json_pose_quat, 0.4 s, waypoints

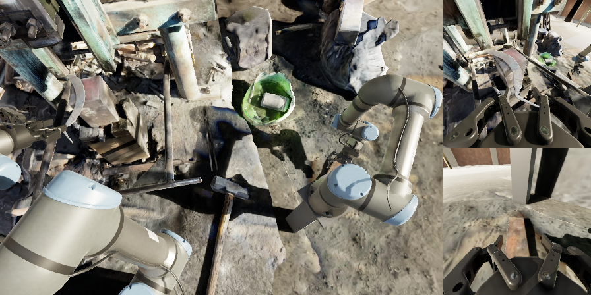R 114 -675 47, -34 78 -53, 92 40 0, 87. L 640 389 684, 40 -66 -63, -80 -59 10, 57. Camera -48 129 1520, 37 -21 -91, -49 -87 0
{"right": {"position": [0.114, -0.675, 0.047], "rotation": [0.406, -0.477, -0.732, -0.268], "gripper": 0.087}, "left": {"position": [0.640, 0.389, 0.684], "rotation": [0.233, 0.815, -0.391, 0.360], "gripper": 0.057}}

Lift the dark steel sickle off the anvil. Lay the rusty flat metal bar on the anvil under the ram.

{"right": {"position": [0.104, -0.669, 0.012], "rotation": [0.411, -0.474, -0.731, -0.270]}, "left": {"position": [0.659, 0.368, 0.672], "rotation": [0.236, 0.812, -0.395, 0.360]}}
